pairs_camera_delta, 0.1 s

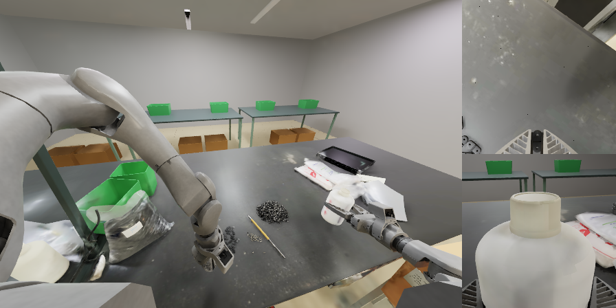R 535 249 670, -7 -16 98, 100 -3 7, 106. L -74 429 511, -1 87 50, -68 36 -64, 8. Base. Camera 693, 1 -87 -49

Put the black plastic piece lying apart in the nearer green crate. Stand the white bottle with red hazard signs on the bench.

R: position x=+1 y=-2 z=-1 rotation rx=+0.2 ry=+0.1 rz=+0.0 grip=-10 | L: position x=-1 y=+0 z=+0 rotation rx=-0.1 ry=-0.1 rz=+0.1 grip=-1
